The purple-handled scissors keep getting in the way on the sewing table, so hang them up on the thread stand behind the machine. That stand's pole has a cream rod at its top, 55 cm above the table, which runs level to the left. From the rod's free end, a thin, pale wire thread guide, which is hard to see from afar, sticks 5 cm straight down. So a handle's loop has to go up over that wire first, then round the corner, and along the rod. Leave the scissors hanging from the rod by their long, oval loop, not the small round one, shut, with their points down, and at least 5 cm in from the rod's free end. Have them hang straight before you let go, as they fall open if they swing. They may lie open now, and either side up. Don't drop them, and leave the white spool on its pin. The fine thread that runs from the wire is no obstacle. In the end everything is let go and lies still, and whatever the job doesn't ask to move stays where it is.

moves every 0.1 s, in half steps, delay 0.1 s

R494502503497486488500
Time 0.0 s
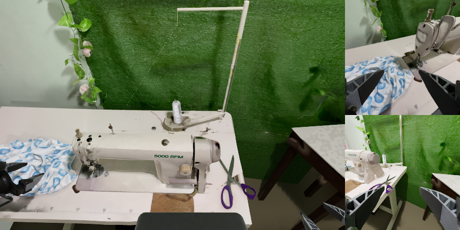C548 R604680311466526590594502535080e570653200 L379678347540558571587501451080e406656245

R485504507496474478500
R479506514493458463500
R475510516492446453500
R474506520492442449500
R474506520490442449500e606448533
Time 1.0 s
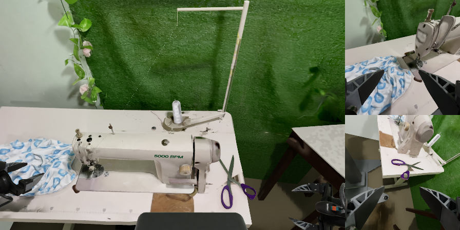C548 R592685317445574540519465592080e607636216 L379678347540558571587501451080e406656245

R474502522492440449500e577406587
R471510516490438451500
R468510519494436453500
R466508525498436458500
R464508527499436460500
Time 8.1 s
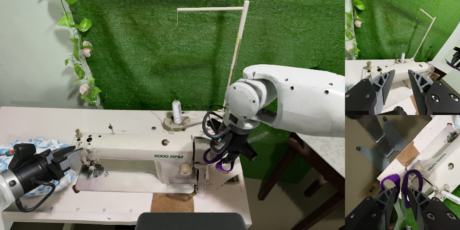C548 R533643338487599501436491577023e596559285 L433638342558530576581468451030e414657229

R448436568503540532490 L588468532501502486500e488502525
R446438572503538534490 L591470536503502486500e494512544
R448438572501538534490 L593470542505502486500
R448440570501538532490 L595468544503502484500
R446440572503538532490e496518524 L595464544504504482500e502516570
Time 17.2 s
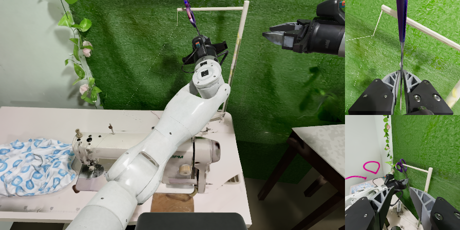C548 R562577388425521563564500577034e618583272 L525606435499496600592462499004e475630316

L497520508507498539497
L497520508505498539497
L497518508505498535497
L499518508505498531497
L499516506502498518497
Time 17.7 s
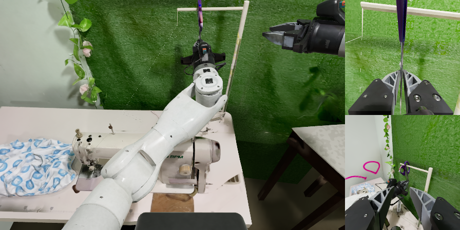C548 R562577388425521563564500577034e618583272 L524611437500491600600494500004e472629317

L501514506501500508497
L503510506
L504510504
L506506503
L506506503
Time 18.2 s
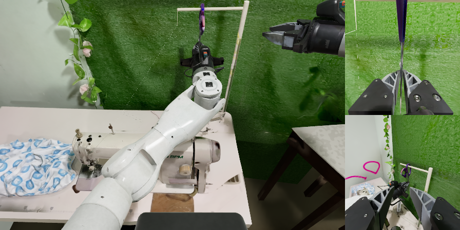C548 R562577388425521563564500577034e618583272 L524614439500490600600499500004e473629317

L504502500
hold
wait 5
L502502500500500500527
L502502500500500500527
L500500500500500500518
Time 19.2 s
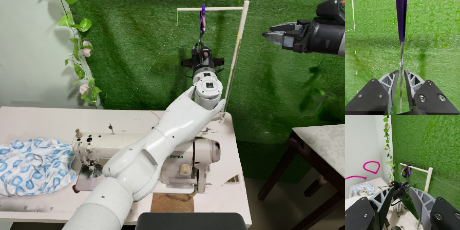C548 R562577388425521563564500577034e618583272 L525614439500490599600500500019e473629317

hold
hold
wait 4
L499500488
L500500476
L502502454500500500505
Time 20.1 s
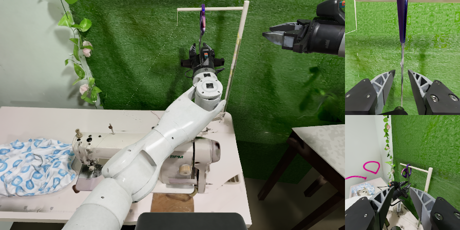C548 R562577388425521563564500577034e618583272 L524614438500490599600500500029e472631316

L502502436500500500505
L505502414
L504502402
L507502422
L504502448
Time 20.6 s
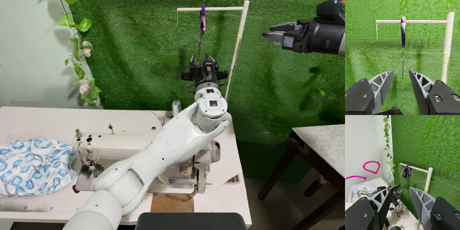C548 R562577388425521563564500577034e618583272 L524614419499490599600500501034e464642312

L502500476e501520486
L503502492e505512490
hold
hold
hold
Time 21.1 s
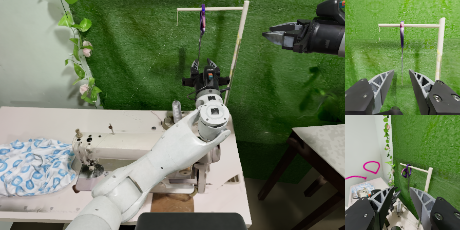C548 R562577388425521563564500577034e618583272 L525615414500490599600500500034e463645310

hold
hold
hold
hold
hold
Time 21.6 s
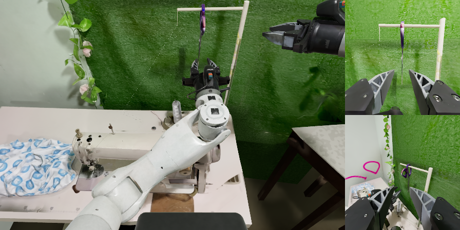C548 R562577388425521563564500577034e618583272 L525614414500490599600500500034e464645310

hold
hold
hold
hold
hold
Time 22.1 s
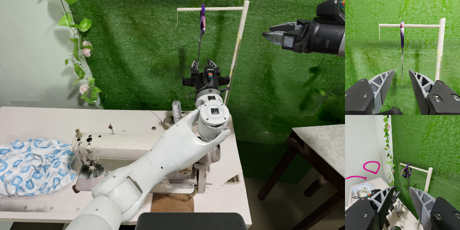C548 R562577388425521563564500577034e618583272 L525615414500490599600500500034e464645310

done
